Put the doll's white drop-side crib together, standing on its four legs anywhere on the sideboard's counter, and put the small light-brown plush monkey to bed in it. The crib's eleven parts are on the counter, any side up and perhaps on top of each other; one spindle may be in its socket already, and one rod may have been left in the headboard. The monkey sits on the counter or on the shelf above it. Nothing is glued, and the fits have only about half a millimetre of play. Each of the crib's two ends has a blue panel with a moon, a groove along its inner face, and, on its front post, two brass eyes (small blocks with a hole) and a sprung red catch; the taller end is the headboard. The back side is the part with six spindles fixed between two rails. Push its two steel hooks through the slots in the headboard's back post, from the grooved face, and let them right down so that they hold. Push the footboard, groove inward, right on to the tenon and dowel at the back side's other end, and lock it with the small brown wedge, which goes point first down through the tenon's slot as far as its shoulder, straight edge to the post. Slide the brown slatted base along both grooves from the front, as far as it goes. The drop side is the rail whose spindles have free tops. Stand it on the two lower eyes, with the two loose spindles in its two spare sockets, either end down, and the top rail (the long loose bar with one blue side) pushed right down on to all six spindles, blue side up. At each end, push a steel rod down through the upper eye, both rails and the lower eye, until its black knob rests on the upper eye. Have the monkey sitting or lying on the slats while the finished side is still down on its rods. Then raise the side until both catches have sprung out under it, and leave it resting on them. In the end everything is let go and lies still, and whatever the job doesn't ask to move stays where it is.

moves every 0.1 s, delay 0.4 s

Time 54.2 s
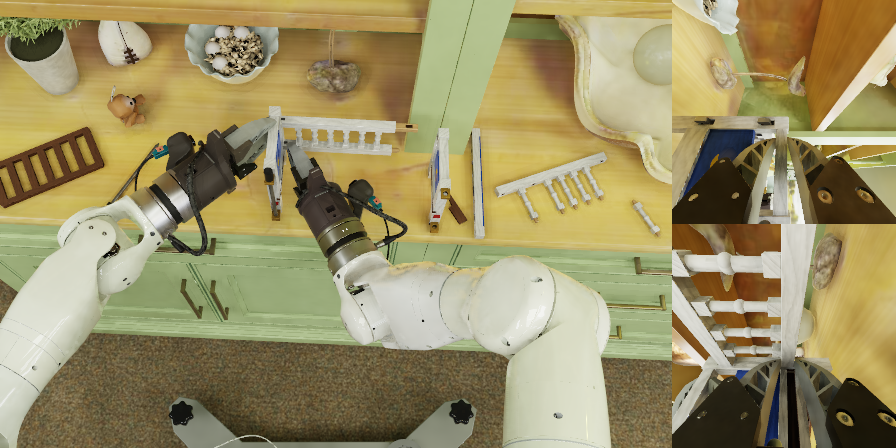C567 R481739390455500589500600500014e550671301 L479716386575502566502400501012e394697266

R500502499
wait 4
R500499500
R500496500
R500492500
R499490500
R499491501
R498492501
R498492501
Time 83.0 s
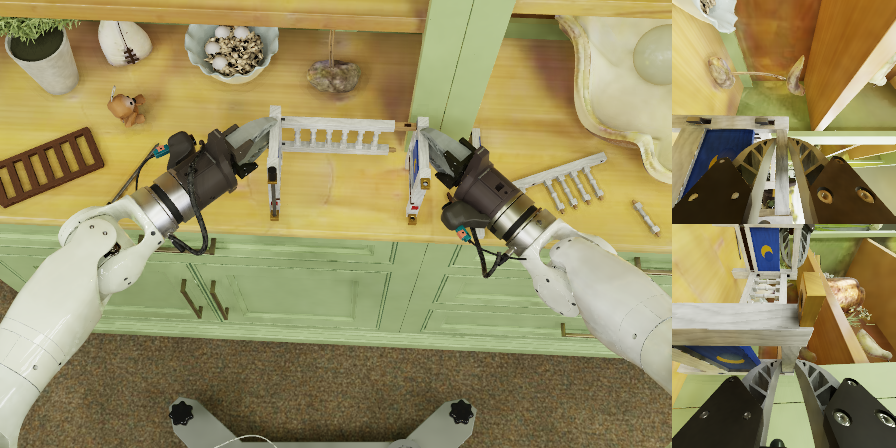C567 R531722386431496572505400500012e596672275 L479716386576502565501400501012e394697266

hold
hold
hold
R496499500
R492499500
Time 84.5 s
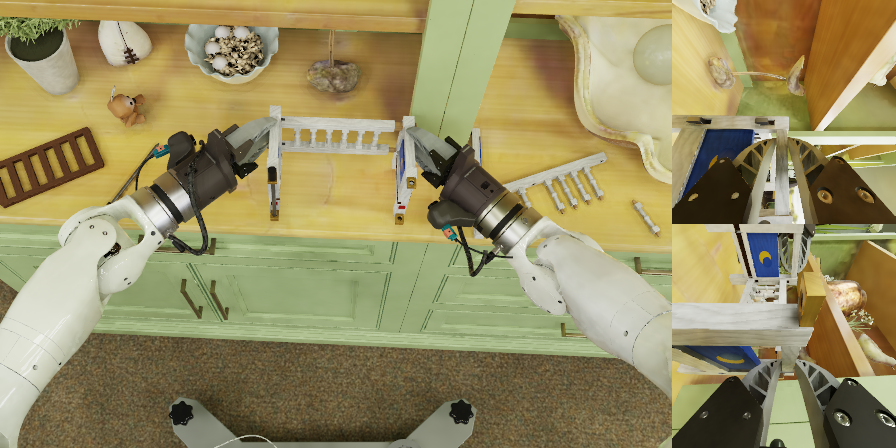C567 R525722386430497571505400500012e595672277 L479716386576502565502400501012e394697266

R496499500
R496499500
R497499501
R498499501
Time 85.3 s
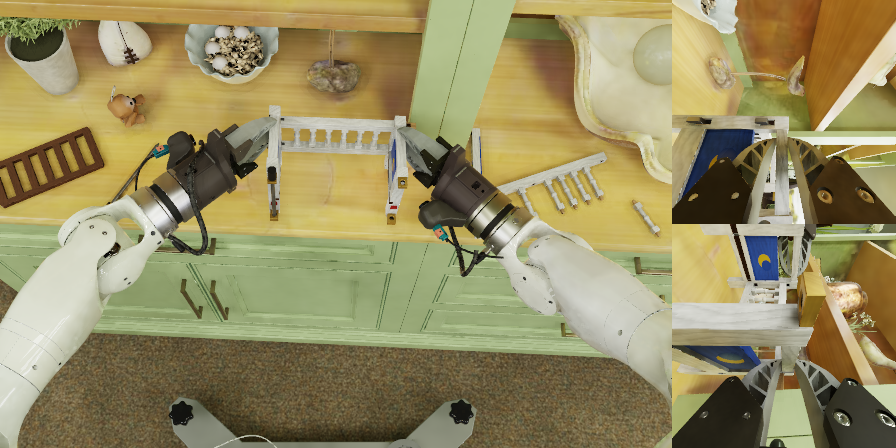C567 R522721386430496571505400500012e595672277 L479716386575502566502400501012e394697266

L499508499500500499490
R500503500 L499511499
R499507500500500499490 L499513499500500498490
R498510499500500498490 L499514499
R498512498 L500515498499501499490
R498512498500500498490 L500514498499501499490
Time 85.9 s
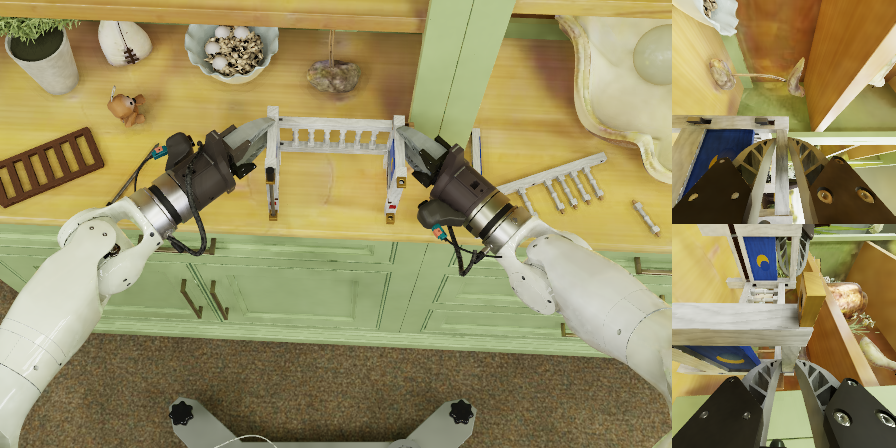C567 R522722386430496571505400500012e594672278 L478717386575501566500400501012e395698266

R498511499 L500513499500500498490
R499508499500500498490 L501509499
R500508499 L502508498
R500507498 L501507498
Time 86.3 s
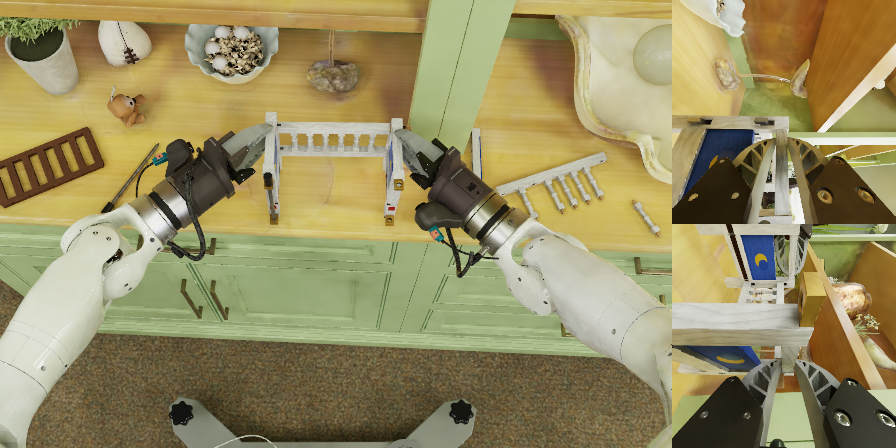C567 R521725386430498571503400500012e593673278 L477721386575499566498400500012e396699267

R499508498 L501507498
R499507498499500499490 L501507498499501499490
R500507499 L501507499
R500507499 L502507499
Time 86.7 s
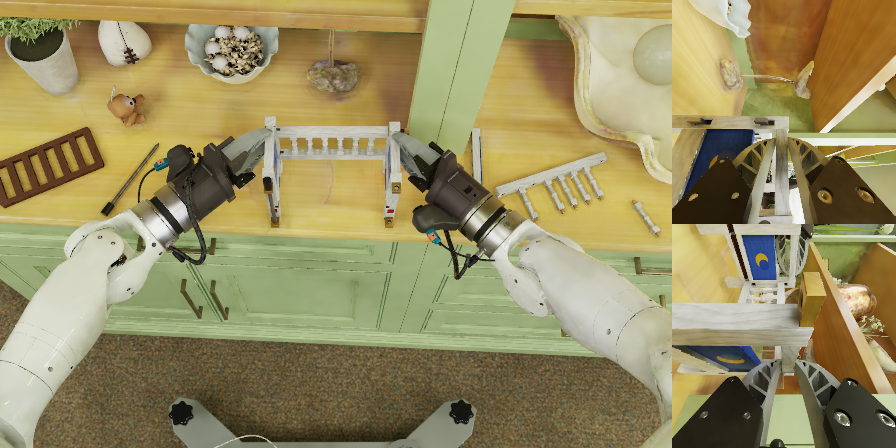C567 R521727386430499572501400500012e592674279 L476724386575498566497400500012e398701267

R500506499 L502504499
R500504498 L502502499
R500503498 L502501499
R501502498 L502501499
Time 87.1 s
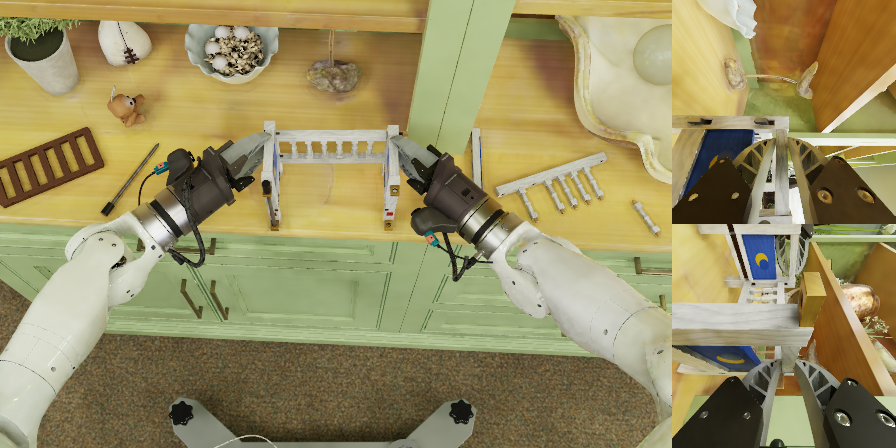C567 R521729386430500572500400500012e592675279 L476726386575498566496400501012e398701267

R501502498 L502501499
R500502498 L502501499
R500502498 L501501499
R500502499
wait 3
R500501500500500499514 L501501499500500500514
R500500500500500499513 L501501500500500500513
R500500500500500500510 L500500500500500500510
hold
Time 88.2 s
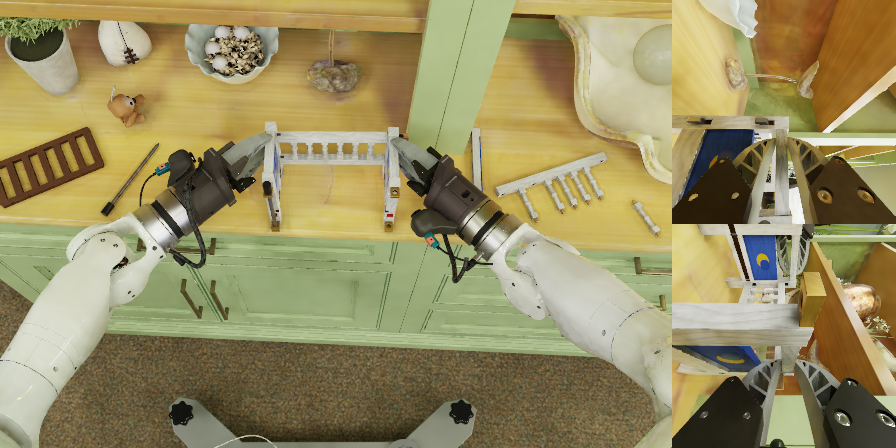C567 R521730386430500572501400500012e592675279 L476727386576497566496400501012e399701267

hold
hold
R500500500
R500499500 L499500501
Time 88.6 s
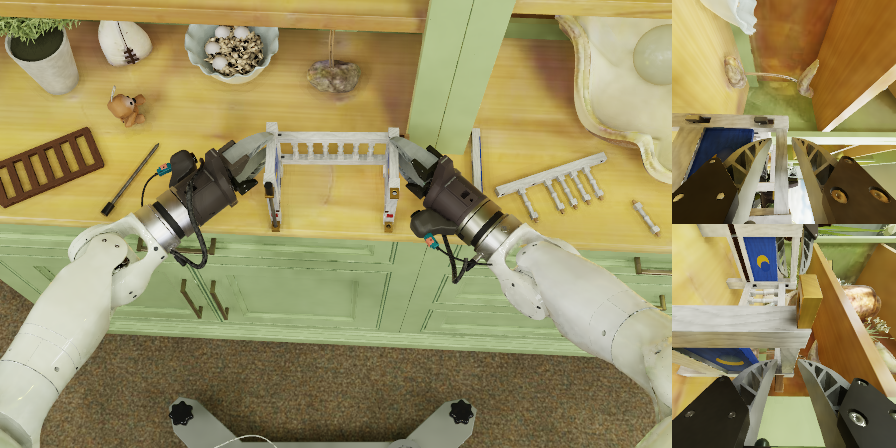C567 R520730386430500571500400500023e592675279 L477727386576497565496400501023e398701267

R506499494 L492500495
R512498488 L486500489
R518497485501499498500 L482499487502499502500
R518495483501498496500 L483496487505499504500
R523491481500496490500 L484493488509500509500
R526488479500493484500 L484491490513501514500
R532486480502491480500 L485488491516502517500
R532489479502490478500 L487488491517502519500
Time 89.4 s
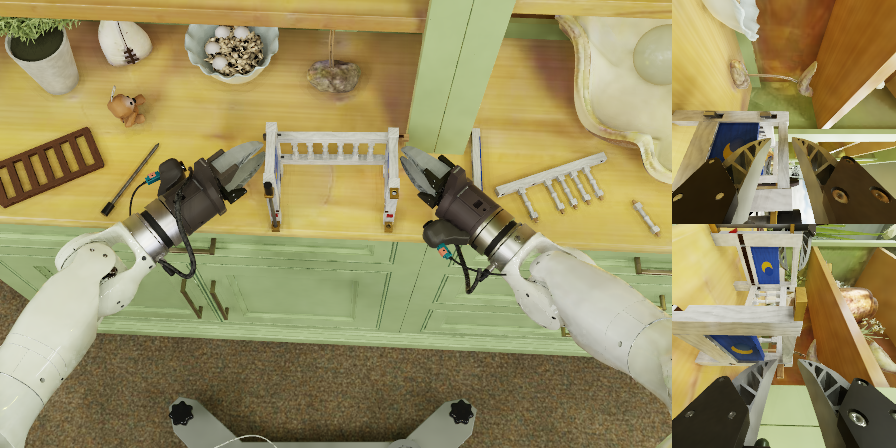C567 R527729380429502571497400500023e597671274 L472727381576498565499400498023e394699263

R533493481501490477500 L490487492518502519500
R531495483502490477500 L492487492519503519500
R529499486502490477500 L495488493519503519500
R527502487501489476500 L497488495519503519500
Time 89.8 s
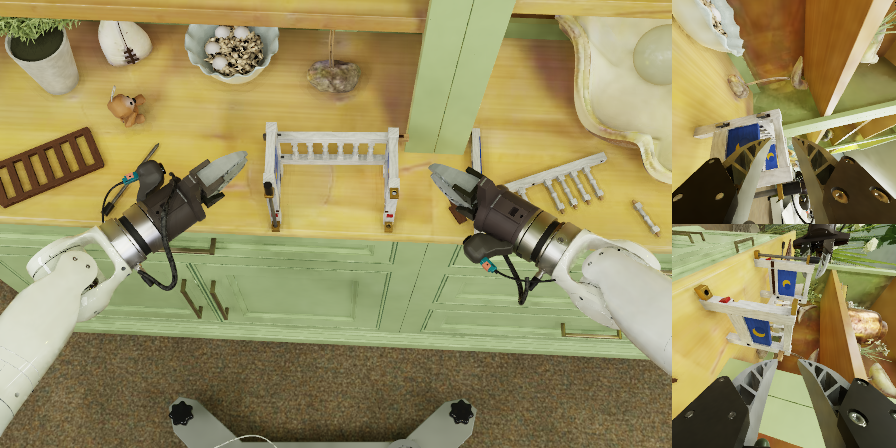C567 R538727370424523561469405498023e605662265 L466724377577503564523405477023e388694260

R523505490502489476500 L500488495519504519500
R520507494502490477500e502497495 L502488496519505519500
R515512495501489477500e499498502 L504488496519505519500
R511512499502489477500 L505488497519505519500
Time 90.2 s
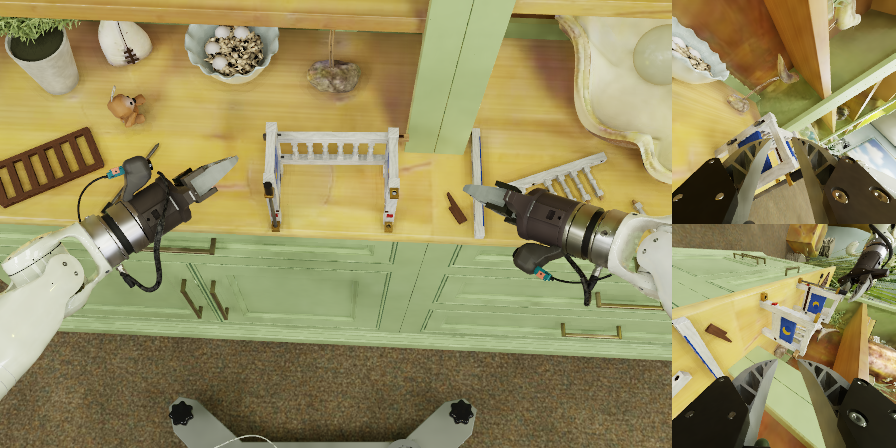C567 R550729363428550548439422490023e609656257 L463720375577508563546425452023e384689258

R505515502501489476500 L507489498518506518500
R499515505501489477500 L508489499518506518500
R492517508501488477500 L510489500519506518500
R490518511501488476500 L511490500520507518500
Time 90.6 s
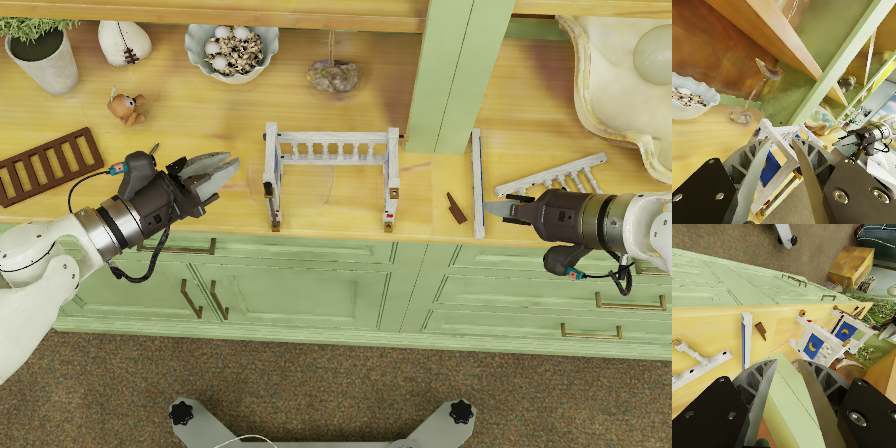C567 R558735360443572539418447478023e608653258 L465717373578513561560457432023e381684258

R484515513501490480500 L512491501519507518500
R482514513501491483500 L514491502519507517500
R484512511500493487500 L517491502519508517500
R488511509500495490500 L519493502519509517500
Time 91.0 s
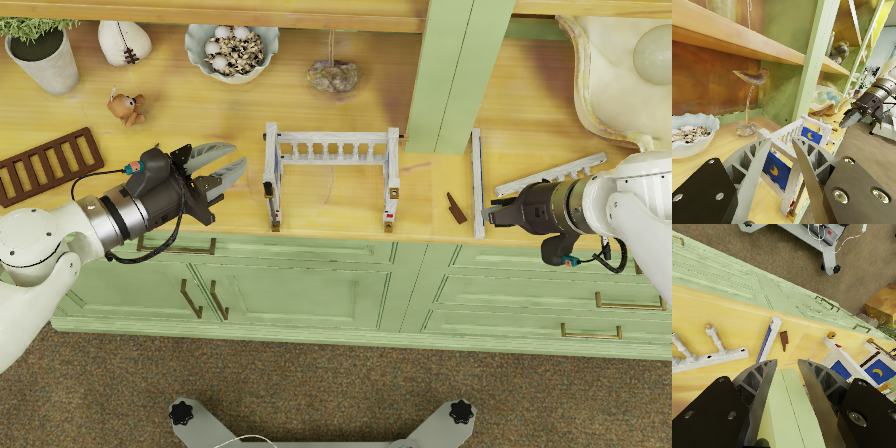C567 R558743363466588533409478464023e603650267 L468714373579518558560494420023e381681260

R492508507500497494500 L520492503519510517500
R493506504499498495500 L520493504519509517500
R498504502500499497500e491492508 L520493505519509516500
R498502501e494491504 L522495504519510516500
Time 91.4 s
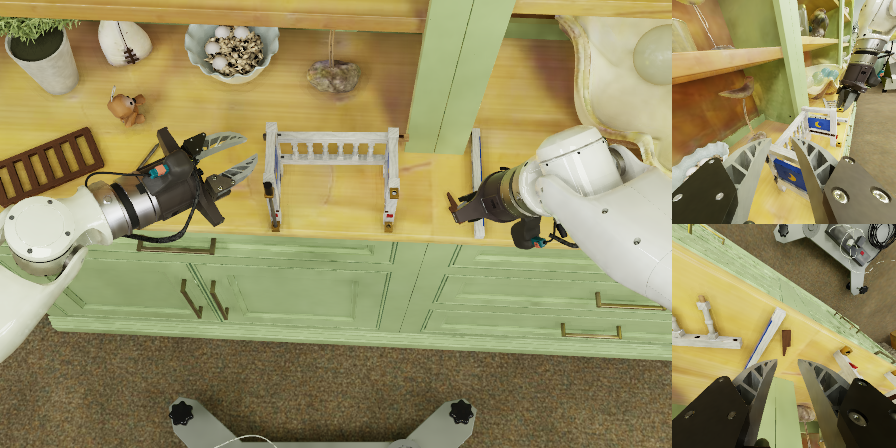C567 R552747369481593531411497455023e596648277 L472712375579524556548531418023e382680263

L522496505519511516500
L522496506519511516500
R499498501 L522497507518510516500
R499498501 L523498507519511516500
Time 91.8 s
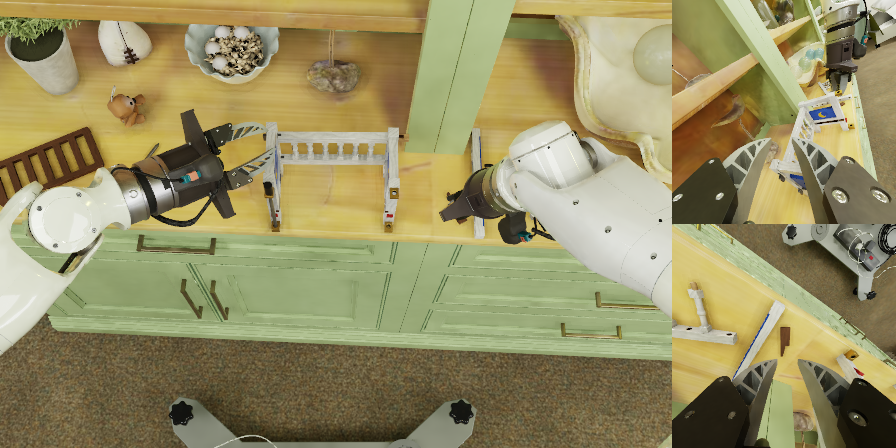C567 R550749370484594531412500453023e592647281 L480710377580529553526563427023e384679268

L523499507519512515500
Re496493502 L523500508518511515500
Re496492502 L523501509518512515500
L524501508519513515500
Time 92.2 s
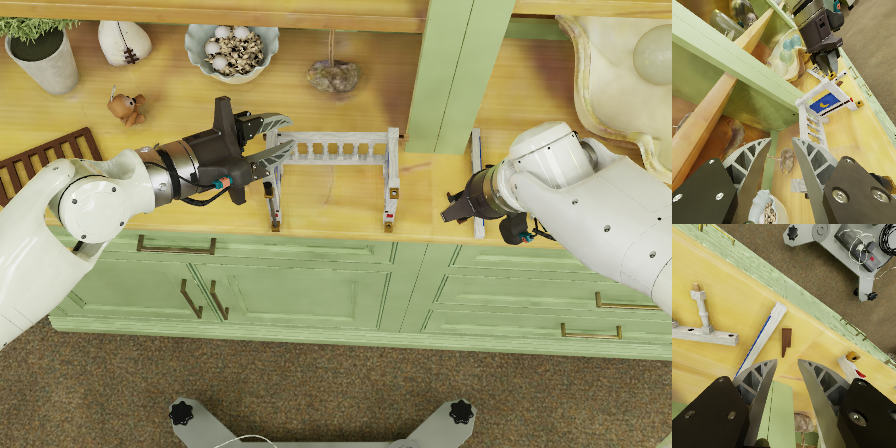C567 R550749370484594531412500453023e592646282 L487710379580533549498584446023e389678275

L522503509518512514500
L522504508517512514500e516491518
L521505510517512514500e518490518
L522506510518513514500
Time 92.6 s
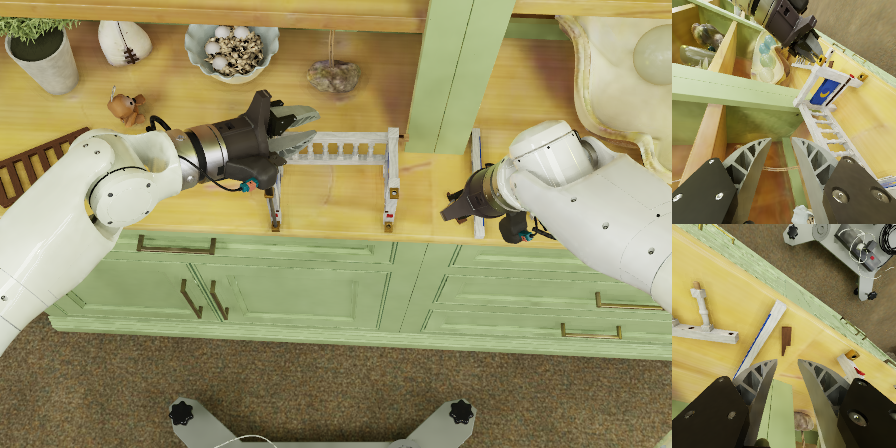C567 R550748370484594531412500453023e591644282 L495711383580538546472592473023e395676282

L520506509516511512500
Re496493502 L518507508513510511500
Re496493502 L514505506510508508500
L511503505507506506500
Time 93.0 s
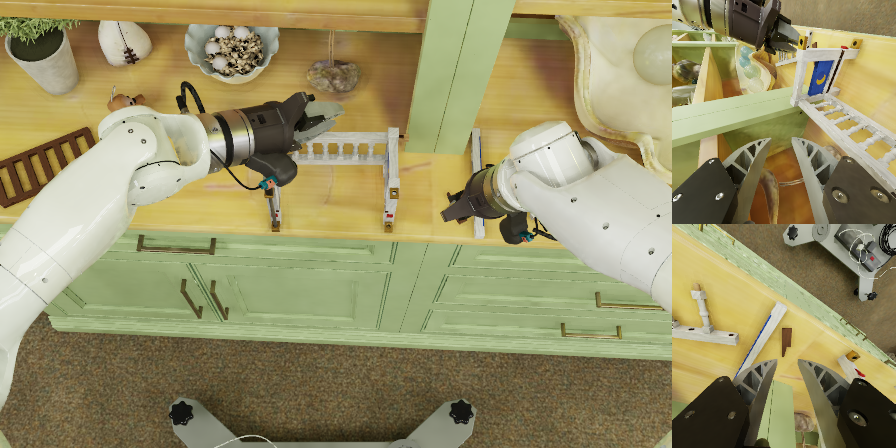C567 R550749370484594530412500453023e591644282 L503713387580542542452587504023e401674289

L507504503505504504500
L506502503504503503500
L503502502502501502500
hold
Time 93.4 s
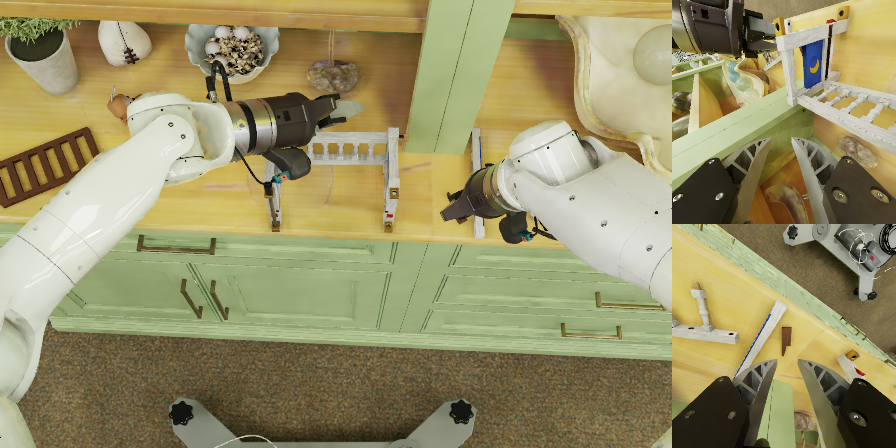C567 R550748370484594531412500453023e590643282 L509715389580545540443579523023e407673293

hold
hold
hold
hold
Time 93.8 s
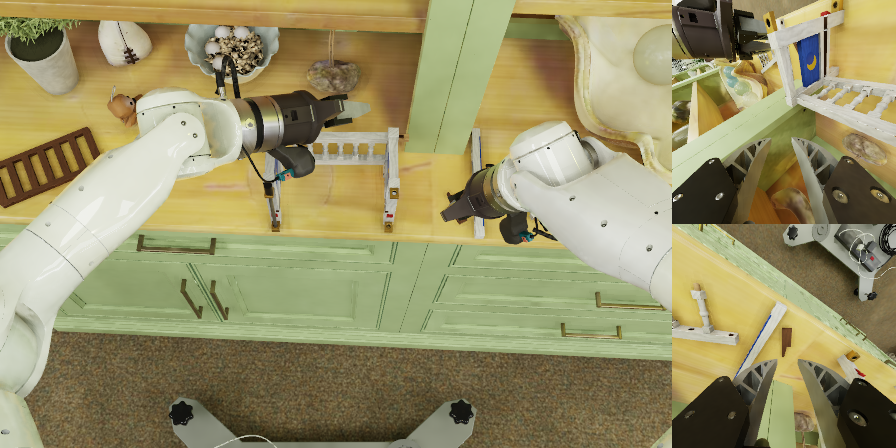C567 R550749370484594531412500453023e590643282 L510715390580546540442577527023e409672294

hold
hold
R499510502
R498519504
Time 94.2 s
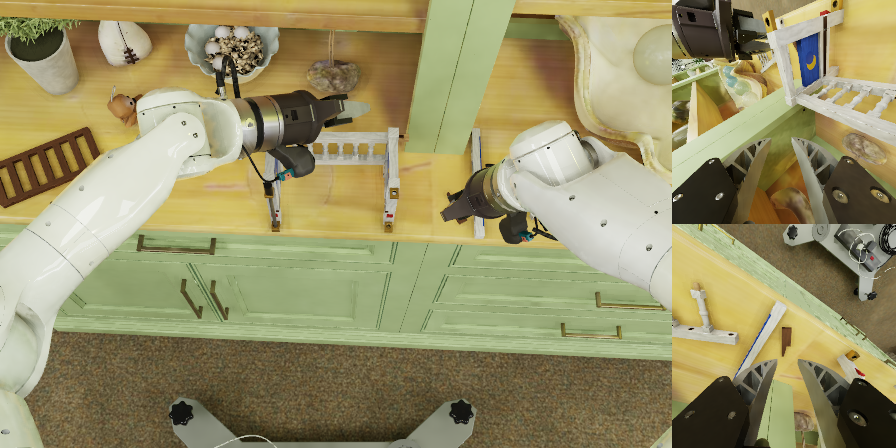C567 R550749370484594531412500453023e590643283 L510715390579546540442577527023e409672294

R500518501
R501515502
R500514503
R500515502
R500512502
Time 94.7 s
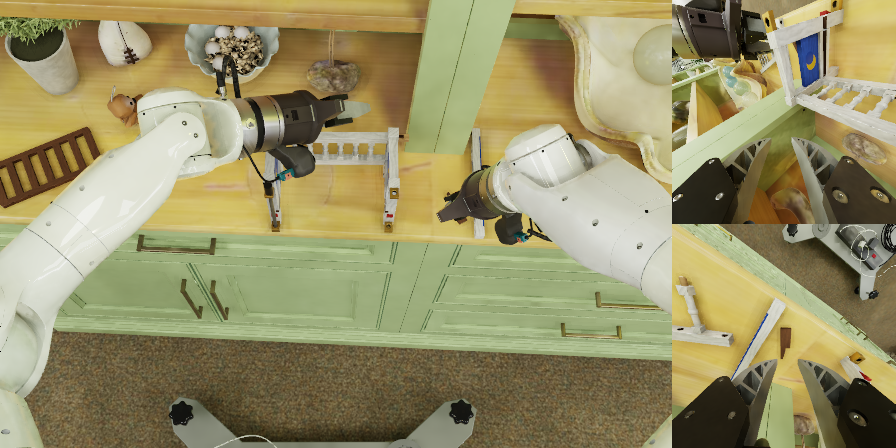C567 R549753371484594531412500453023e588644284 L510715390579546540442577527023e409672294

R501508501
R500506501
R500506502
R500507502
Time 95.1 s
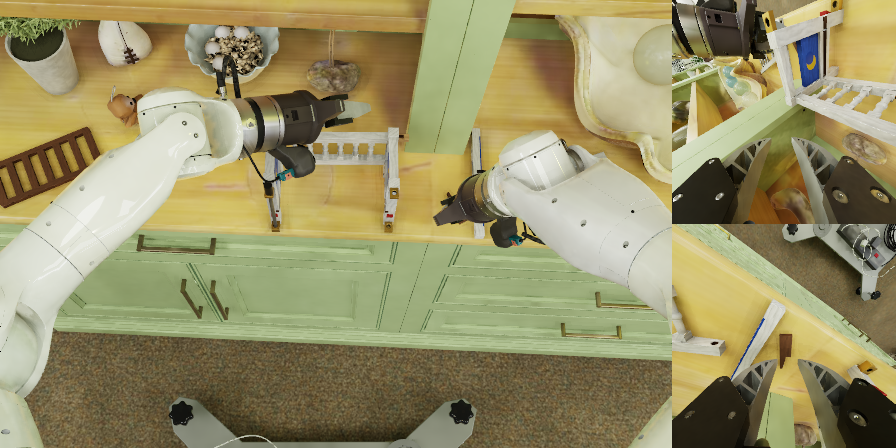C567 R549758372484594531412500453023e587647286 L510715390579546540442577527023e409672294

R501507501
R500506501
R500506502
R500505501
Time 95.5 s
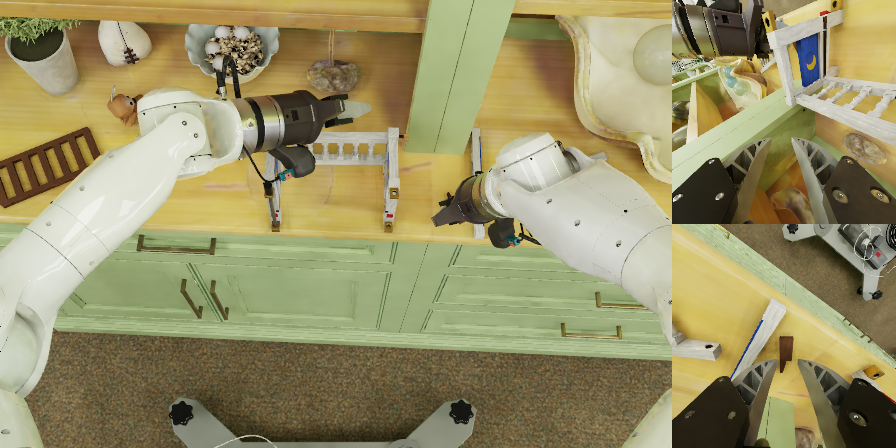C567 R548760373484594531412500453023e586648287 L510715390579546540442577527023e409672294

R501503500500501500477
R501503499500501500477
R501503499499500500486
R501503498499500500486
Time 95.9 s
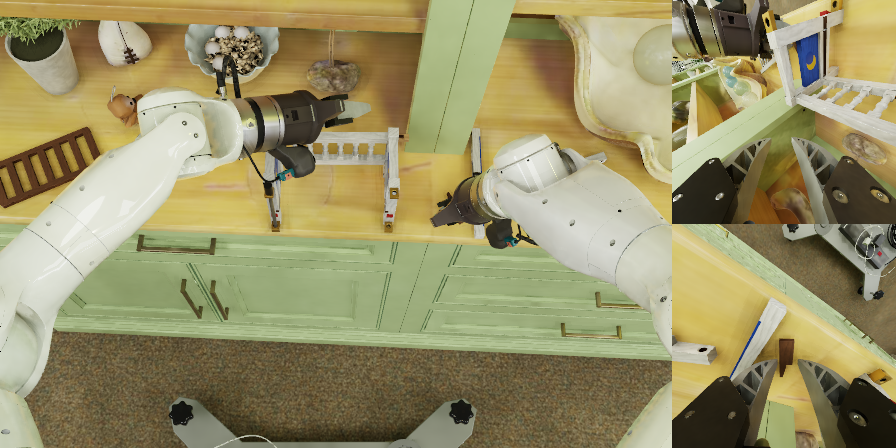C567 R548761373484594531412500453023e585649288 L510715390579546540442577527023e409672294

R501503498500500499486
R501502498
R501502498
R501502498
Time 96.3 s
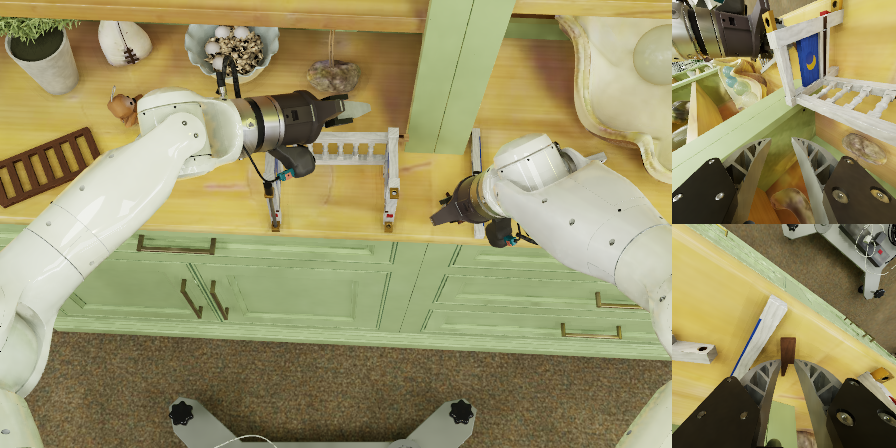C567 R548761374484594531412500453014e585649288 L510715390579546540442577527023e409672294

R501502498
R501502498
R501502498
R501502499
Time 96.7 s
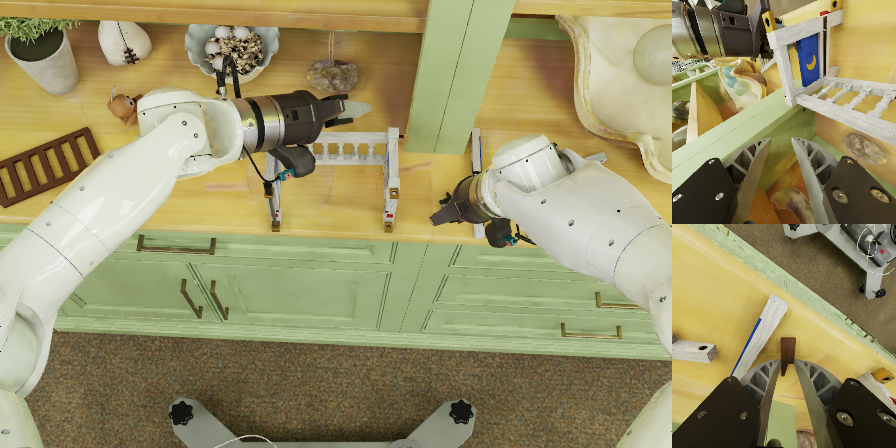C567 R548761374484594532412501453014e585649288 L510715390579546540442577527023e409672294

R501502499
R501502499
R501502499
R501502499
R501502499
R501502499
R501493499
R501485499
R500480501500506502490
R498478506502511504490
R496481506503516506490
R495484506504520508490
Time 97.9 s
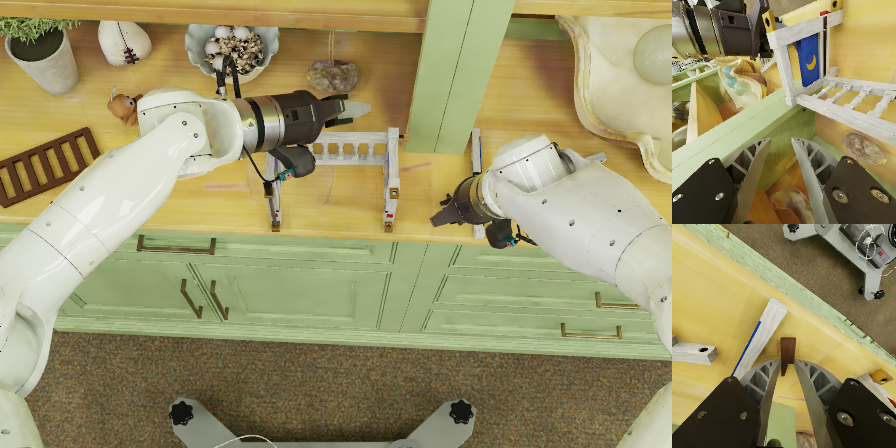C567 R549761372485594530412500453014e586649287 L510715390579546540442577527023e409672294

R494484506504523510490
R495484505504524510490
R494484505504524510490
R493484505503524511490
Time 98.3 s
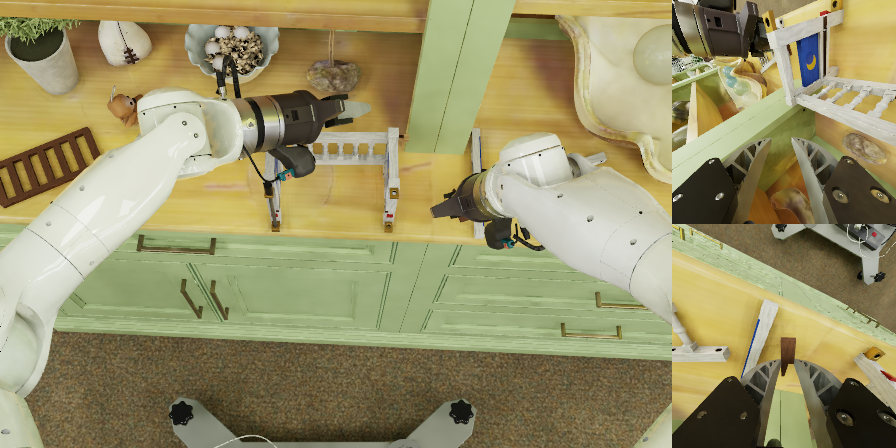C567 R549755373486592535403495475014e589647284 L510715390579546540442577527023e409672294

R492484506504523512490e509509491
R492483507504523512490e509510491
R491483506504523514490
R490481508504523514490
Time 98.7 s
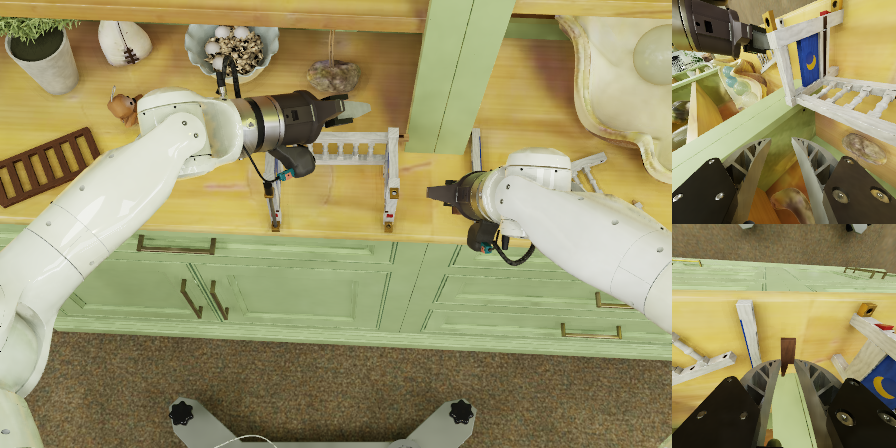C567 R547750374487589544402481510014e594649280 L510715390579546540442577527023e409672294

R492481507504523514490
R491480508504522514490
R491481507504522515490
R490481508505522515490
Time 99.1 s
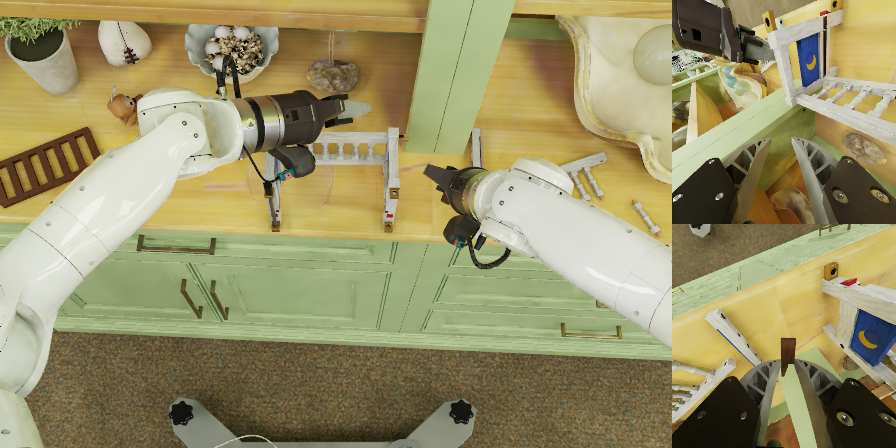C567 R545745376489584553416463540014e596652278 L510715390579546540442577527023e409672294

R490481508505521516490
R490480508505520517490
R491480508505520517490
R490481508505520517490
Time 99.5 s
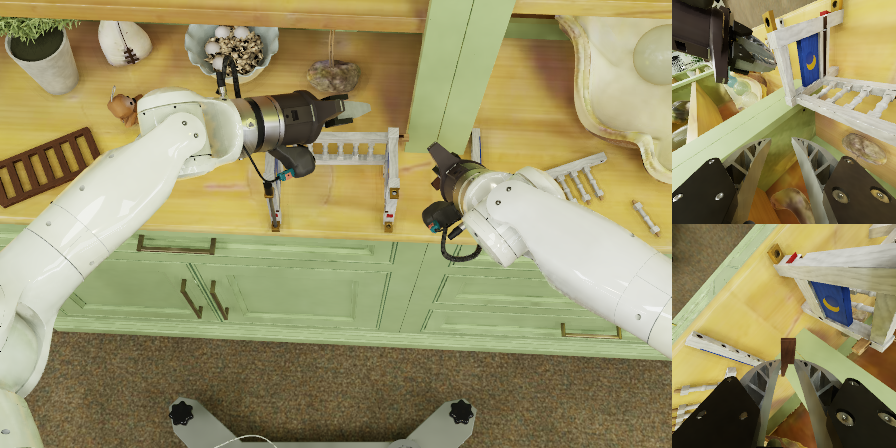C567 R542739379491579561443445562014e598654276 L510715390579546540442577527023e409672294

R490482508505520518490
R490482508505519518490
R489482508505518519490
R489482508505518519490
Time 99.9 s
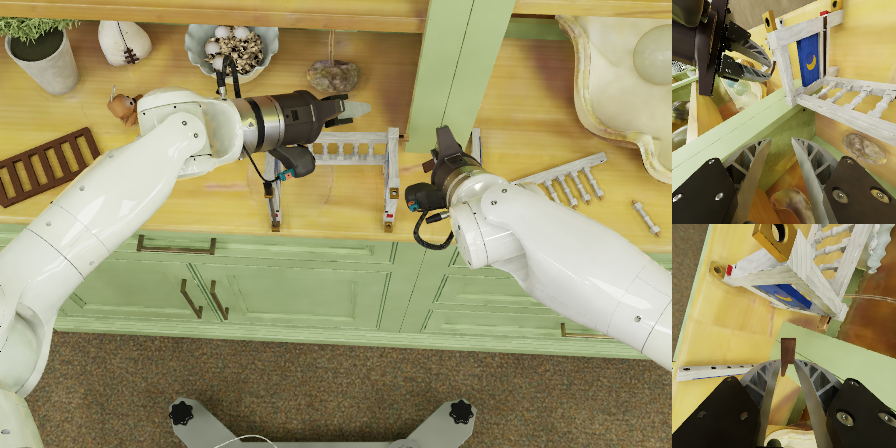C567 R539733381492572569479432570014e598659276 L510715390579546540442577527023e409672294

R491484508505518520490
R490484507506517520490
R492486507506517521490
R491486506506516521490
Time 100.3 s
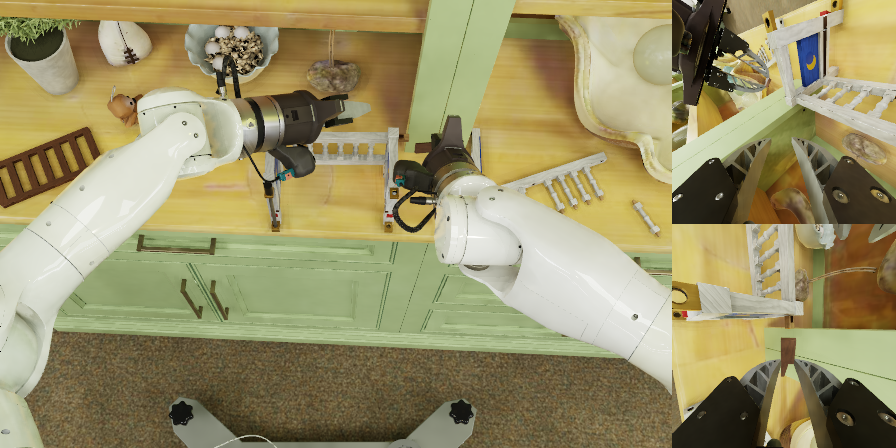C567 R536727384494566575517426566014e597667276 L510715390579546540442577527023e409672294

R493488506505516521490
R493488506506516522490
R494490505506515523490
R494492504506515523490e490521495
